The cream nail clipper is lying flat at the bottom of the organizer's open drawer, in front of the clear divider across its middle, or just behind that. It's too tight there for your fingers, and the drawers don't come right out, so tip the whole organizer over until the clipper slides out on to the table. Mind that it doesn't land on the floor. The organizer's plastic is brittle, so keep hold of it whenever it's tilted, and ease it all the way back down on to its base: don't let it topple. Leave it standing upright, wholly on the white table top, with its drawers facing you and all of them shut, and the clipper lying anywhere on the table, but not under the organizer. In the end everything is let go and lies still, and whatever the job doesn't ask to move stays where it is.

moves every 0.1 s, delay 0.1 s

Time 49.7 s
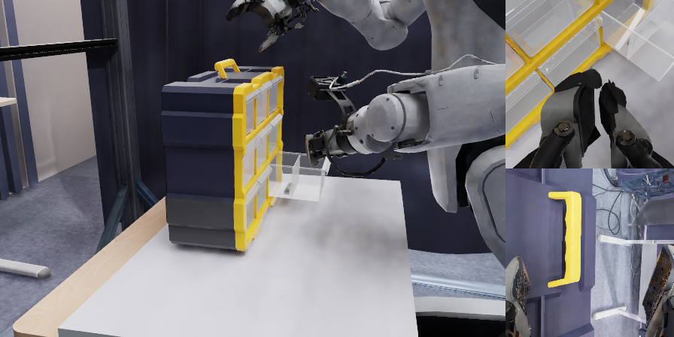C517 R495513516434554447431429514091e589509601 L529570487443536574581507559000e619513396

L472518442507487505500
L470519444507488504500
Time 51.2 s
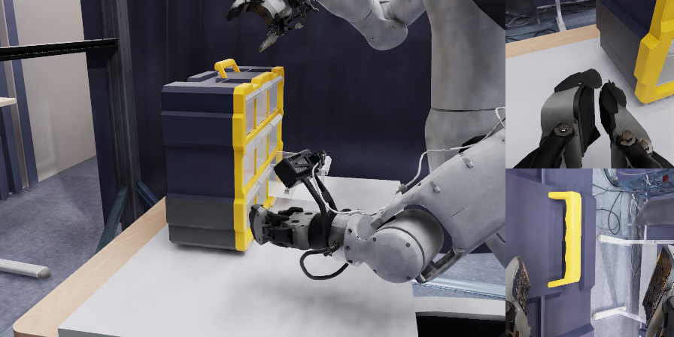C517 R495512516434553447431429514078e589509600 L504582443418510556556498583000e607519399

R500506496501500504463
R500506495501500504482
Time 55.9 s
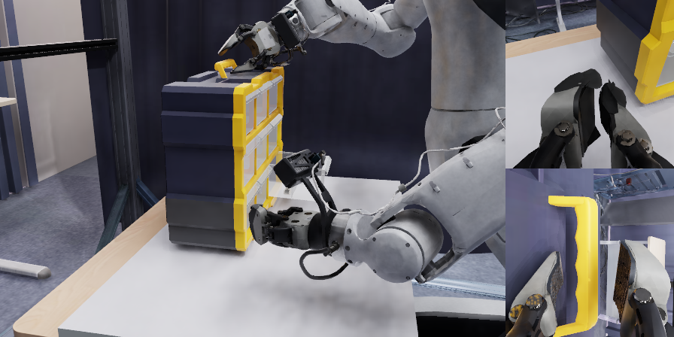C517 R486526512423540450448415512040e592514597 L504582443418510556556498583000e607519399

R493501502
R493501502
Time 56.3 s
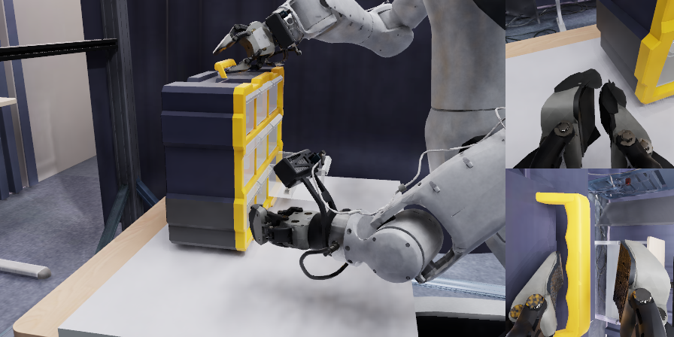C517 R484526512423540450449415512040e591513597 L504582443418510556556498583000e607519399

R500500500
R500500500
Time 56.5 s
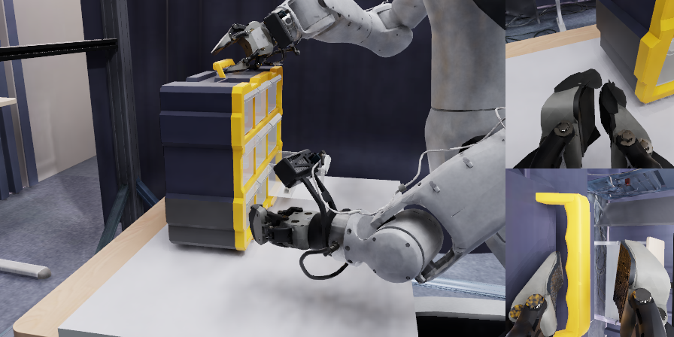C517 R484526512423540450449415512040e590513597 L504582443418510556556498583000e607519399

hold
R500500501
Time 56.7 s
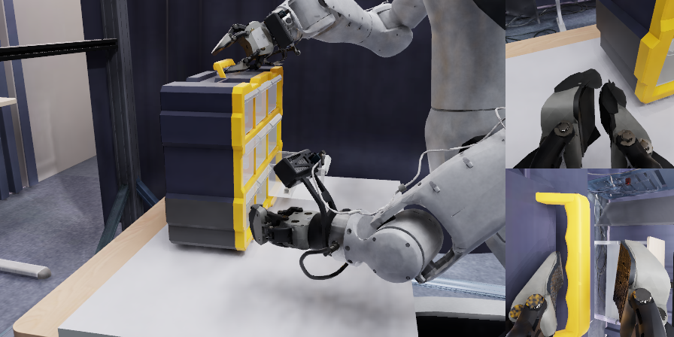C517 R484526512423540450448415512040e590513597 L504582443418510556556498583000e607519399

R501499501
R502499501
R501499501
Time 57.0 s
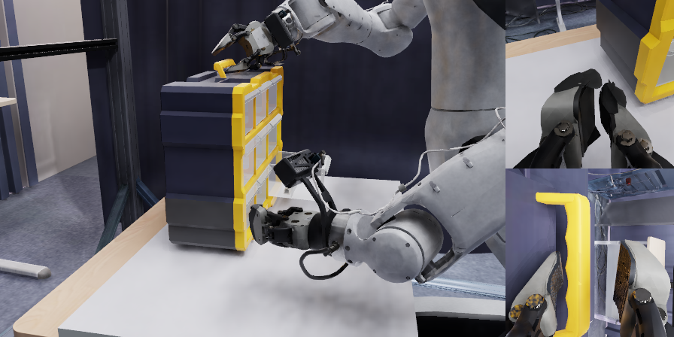C517 R484526512423540450448415511040e590513597 L504582443418510556556498583000e607519399

R500498502
R501501502500500501460
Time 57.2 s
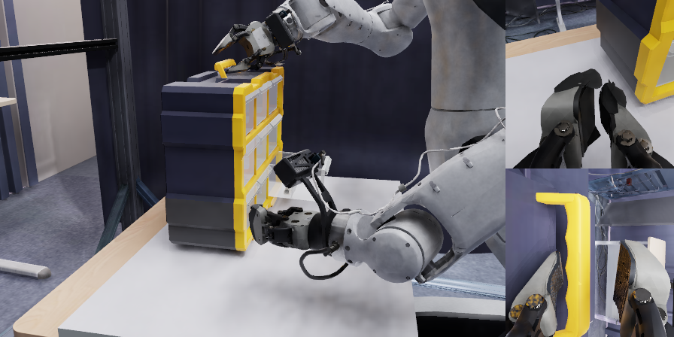C517 R484526512423540450448415511040e591513597 L504582443418510556556498583000e607519399

R502503501500500501460
R500500501499501501473
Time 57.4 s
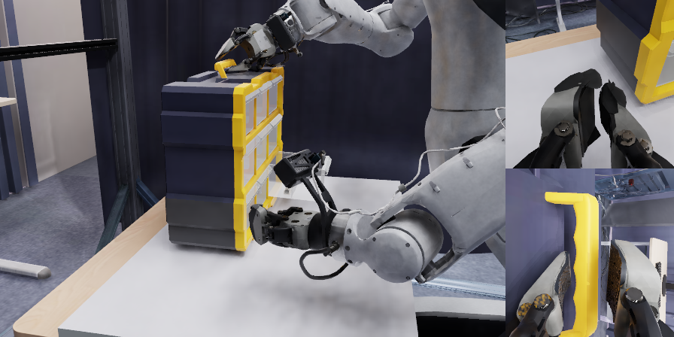C517 R485528512424541450447416511022e591514597 L504582443418510556556498583000e607519399

R500498502499501501479
R500498501500501501479
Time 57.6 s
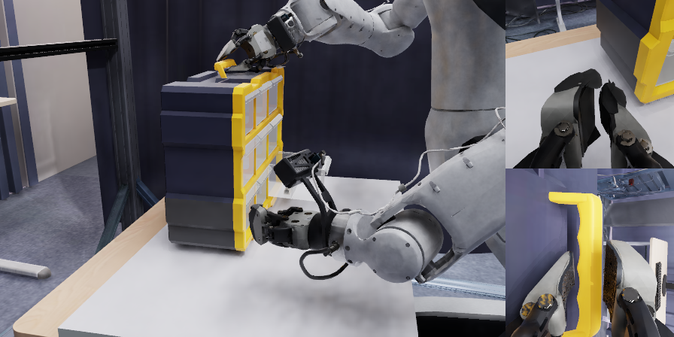C517 R485528512424541450448416511022e591514597 L504582443418510556556498583000e607519399

R499498501500501501479
R499498501
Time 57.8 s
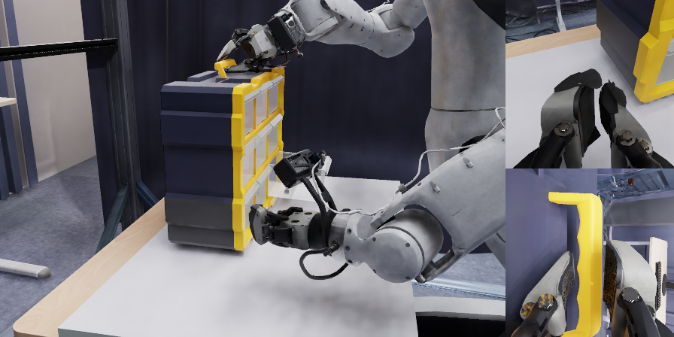C517 R485528512423541450448416511022e592514597 L504582443418510556556498583000e607519399

R499498501
R499498501
R499498501
R499498501
R499498501
R499498501
R499497501
R499495501
R499492501500500501490
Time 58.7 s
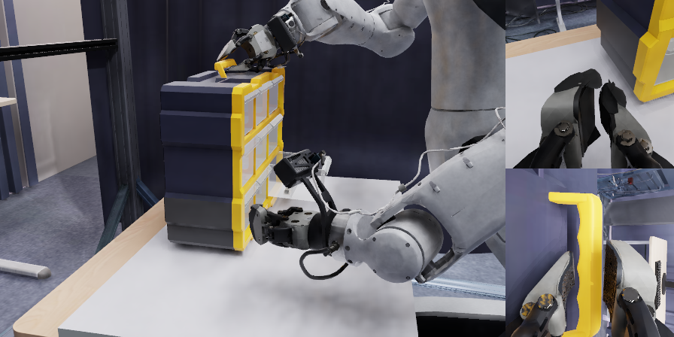C517 R485528513423541451448415511022e592514597 L504582443418510556556498583000e607519399

R499489500500500502490
R499483500500499504490
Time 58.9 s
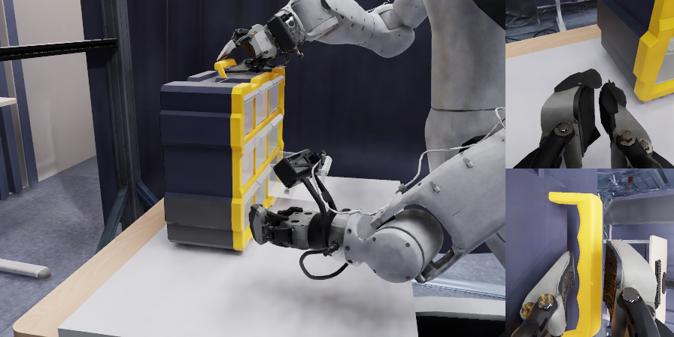C517 R485528513423541451448415511022e592513598 L504582443418510556556498583000e607519399

R499478499500499506490
R498472497500499507490
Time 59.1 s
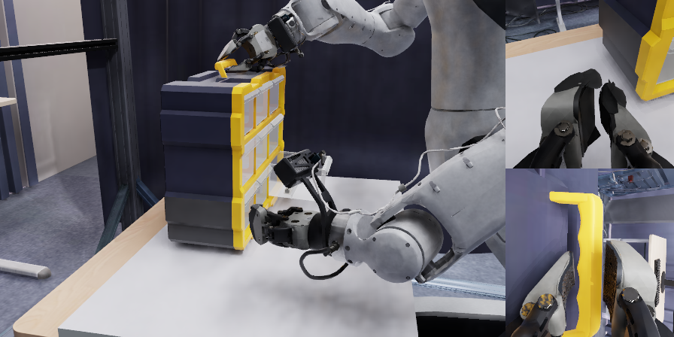C517 R486528514423541452449415510022e592513598 L504582443418510556556498583000e607519399

R498466495499499508490
R499463491498500507490 L500504501
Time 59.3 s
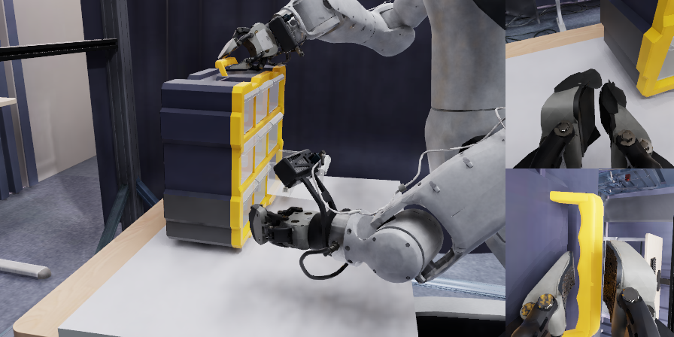C517 R486526514422540452450414509022e592513598 L504582443418510556556498583000e607519399

R500463488498501505490 L499507503
R502461482497503505490 L499511505
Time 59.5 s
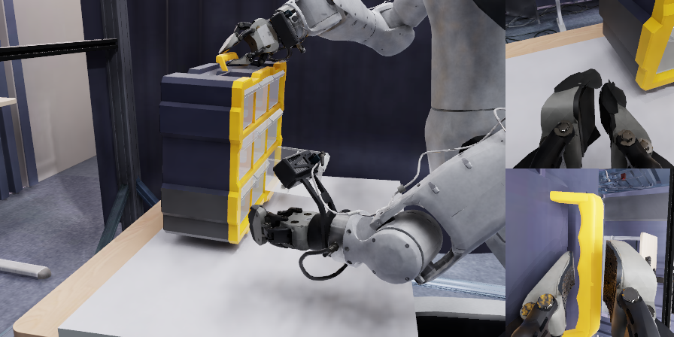C517 R486523513421540454451413509022e591513597 L504583443418510556556498582000e606520399

R503458477497504505490 L498513506
R505459474496503505490 L498515506500499500500
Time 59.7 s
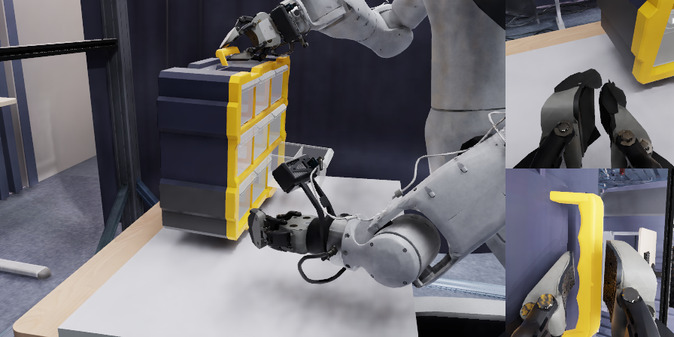C517 R487518509418540458452413512022e589515594 L503586445418509556556499583000e604522401

R507463473497503505490 L497515507
R508467473497504504490 L498515507
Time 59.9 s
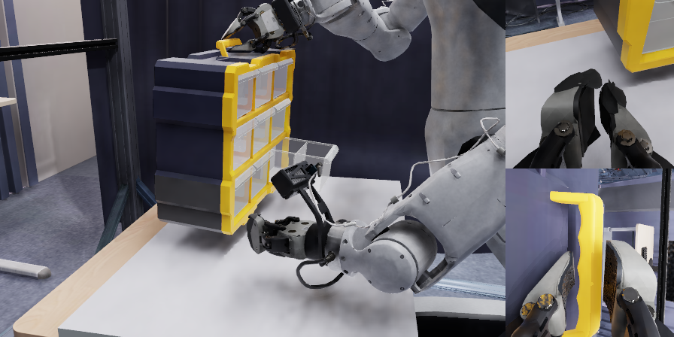C517 R488516507417539461453413513022e587517590 L503588446418509556556499583000e602523403

R508468473497504504490 L497514507
R507468474497503505490 L498514507
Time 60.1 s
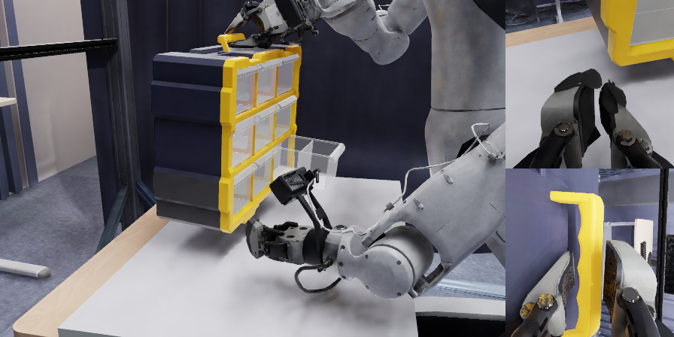C517 R490513503415539464453413515022e584518586 L502591447418509556556499583000e600524405

R508469474497503505490 L497514507
R506473480497502504490 L498512505
